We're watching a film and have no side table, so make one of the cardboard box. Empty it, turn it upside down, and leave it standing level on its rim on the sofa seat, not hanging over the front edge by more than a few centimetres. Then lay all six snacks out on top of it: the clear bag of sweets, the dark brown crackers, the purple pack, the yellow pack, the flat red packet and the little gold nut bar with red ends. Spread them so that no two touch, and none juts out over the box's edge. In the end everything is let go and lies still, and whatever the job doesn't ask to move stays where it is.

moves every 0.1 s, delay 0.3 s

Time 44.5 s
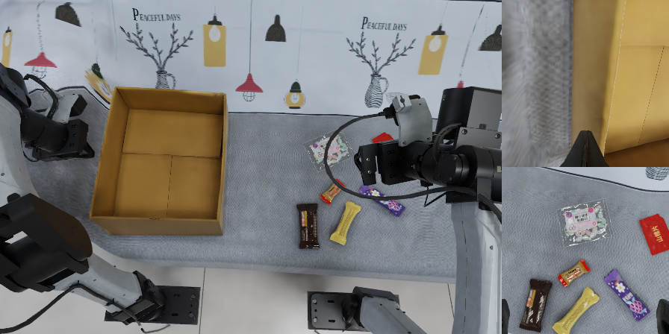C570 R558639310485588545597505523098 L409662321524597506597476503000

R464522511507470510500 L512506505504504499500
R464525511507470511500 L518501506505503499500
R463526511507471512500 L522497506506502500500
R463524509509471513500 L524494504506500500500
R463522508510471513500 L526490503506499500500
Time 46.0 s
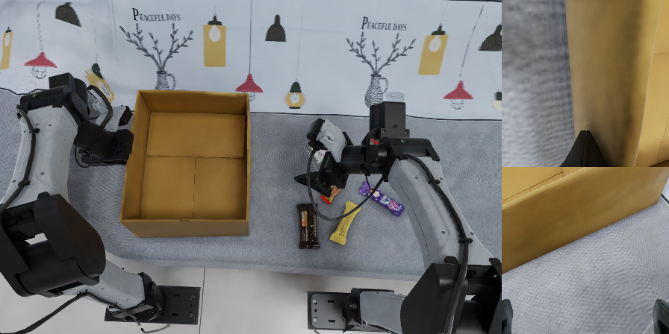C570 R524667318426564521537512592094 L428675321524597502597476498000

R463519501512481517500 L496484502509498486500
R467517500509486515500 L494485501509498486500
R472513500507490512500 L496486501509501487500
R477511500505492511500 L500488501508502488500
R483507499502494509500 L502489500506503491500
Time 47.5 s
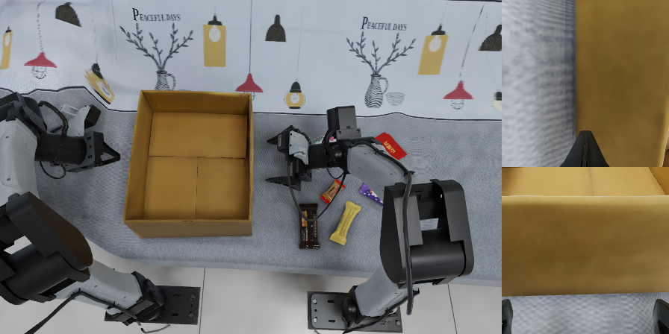C570 R506680324411544508505493600094 L420671323549585522587450501000

R494500490495497505500 L507492498503502495500
R494500490495497505500 L507493498503502495500
R494501490495497505500 L506493498503502495500
R494501490495497505500 L506493497502502495500
R494501490495497505500 L506493497502502495500
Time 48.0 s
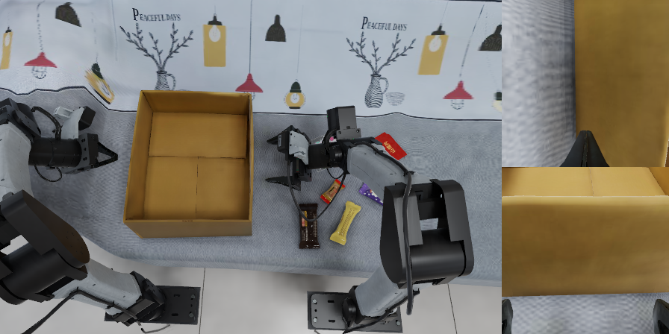C570 R506680324410544508505493600094 L419671323552582525584446500000

R494501490495497505500 L506493497502502495500
R495501490495498505500 L506493497502501495500
R495501491495498504500 L506493497502501495500
R497501493496499503500 L505493497502501496500
R498501495497499502500 L505494497502501496500
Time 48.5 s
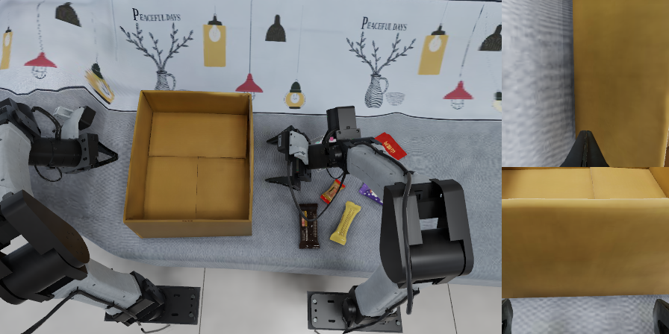C570 R506680323410543507505494600094 L419671323552581525584446499000

R498501495497499501500 L505493497502501496500
R498502496497499501500 L505493497502501496500
R498502496497499501500 L505493497502501496500
R499502496497499501500 L505493497502501496500
R499501496497499501500 L505493497502501496500
R499501496 L505493497502501496500
R498501496 L505493497502501496500
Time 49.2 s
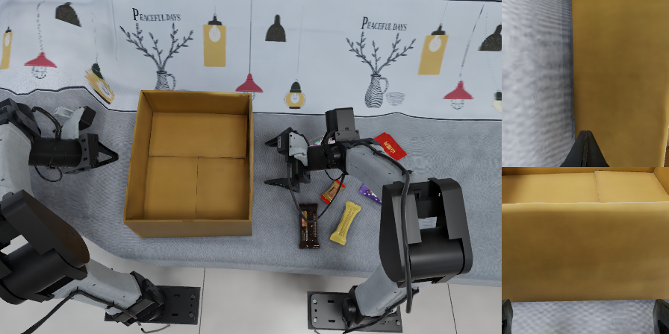C570 R505680322409541506504495600094 L419671323553581525584446499000

R498501496 L505494497502501496500
R499500497 L504495496501501497500
R499501496 L503496496
R499501496 L503496497
R499500496 L502496497
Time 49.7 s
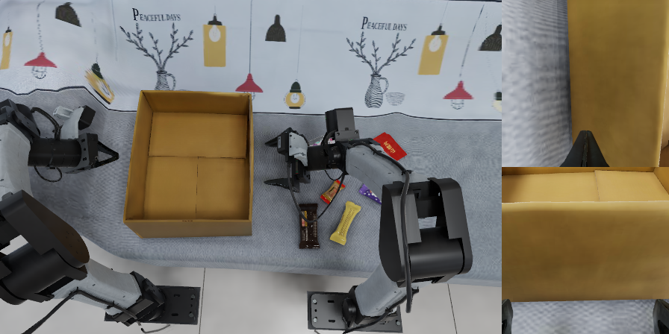C570 R505680322409541505504495600094 L420671323554580526583444498000

R499500496 L502496497
R496504498 L506505498498501499500
R493507499 L510514498496501499500
R491510500 L514521499495502499500
R491511502499499501500 L513526503496502500500
R492511504 L511528507496502502500
R492511504499499500500 L509529508496501502500
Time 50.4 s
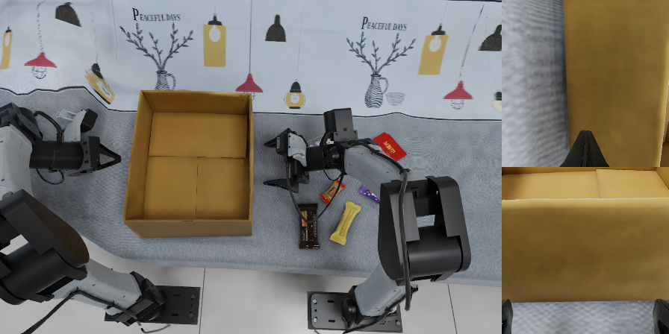C570 R503681322409541504503496600094 L422673321557579523581442499000

R489508503 L509521508498500503500
R486504502 L509514507499499504500
R483496501501498502500 L516504504499499499500
R483493499501497504500 L520497501498500496500
R485491498501497504500 L523493499498500493500
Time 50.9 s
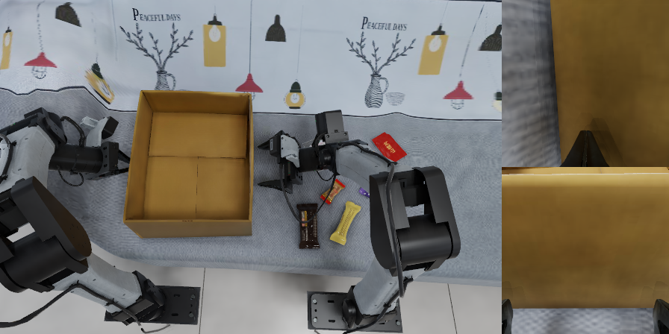C570 R500685322409541502501497600094 L428681321560578517580440499000

R485491496502496505500 L526491497498501491500
R483489494502494506500 L531489495497501489500
R481488493502493507500 L535487493496501487500
R480486492502493507500 L537486492495501485500
R479485491503492508500 L540484491495502484500
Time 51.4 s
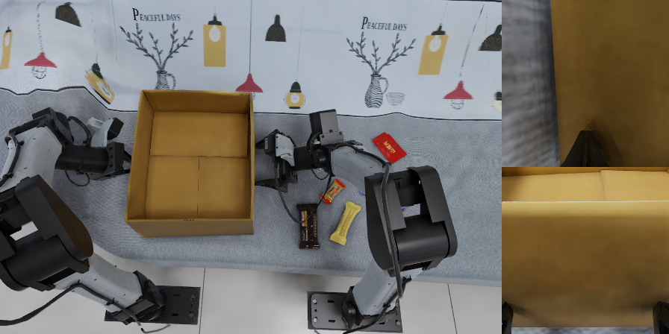C570 R498684323408540502501497600093 L430683321559579516580440500000

R478484490503492508500 L542483490495502483500
R476483489503491509500 L545482489494502481500
R475482488503490509500 L548481488493502480500
R474481488503490510500 L549481488493502479500
R474481488503490510500 L548481488493502479500
R475481488503490510500 L548481488493502479500
R475481488503490510500 L548481488493502480500
R475481488503490510500 L548481488493502480500
R475481488503490510500 L548481488493502480500
R475481488503490510500 L548481488493502479500
R475481488503490510500 L548481488493502479500
R475481488503490510500 L548481488493502480500
R475466489504490511500 L547466490495502480500
R476450489505490512500 L545452492497501479500
R477438488503490515500 L544438492500498475500
R477439488504490515500 L545440492500498475500
R477432487504490518500 L544433492503496470500
R478441486503490517500 L545443490501497470500
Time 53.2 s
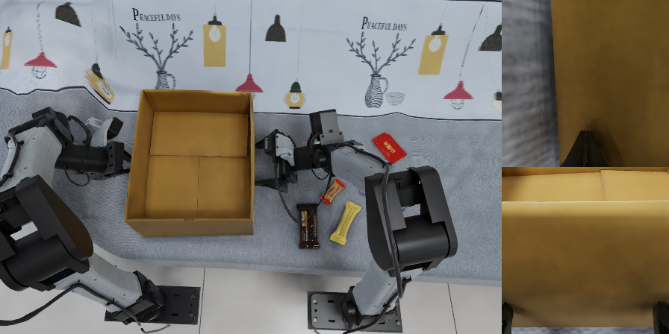C570 R498683323408540502501497600093 L430682321559579516580440500000

R480441485497491519500 L543442491503494466500
R483442486493492520500 L541440493506492463500
R485444486488494521500 L540439493507491461500
R487447485485495520500 L541442492507491461500
R489453485485496518500 L541447492505494463500
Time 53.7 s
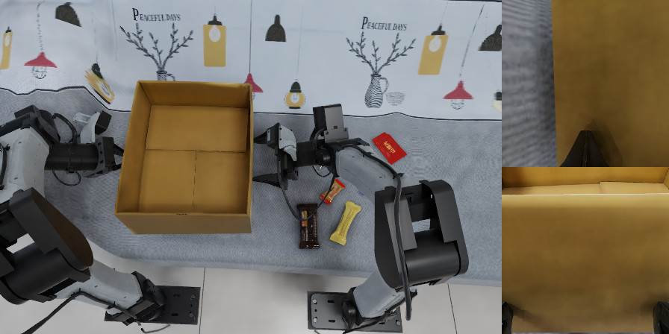C570 R497673322406533502503502600093 L429673322563573526575434501000

R489456488487496515500 L540451492503495466500
R488458491491497513500 L539453494502496468500
R488458492493497512500 L538455492501497470500
R487460492493498511500 L538455492500497471500
R487460492494499510500 L537456492500498472500
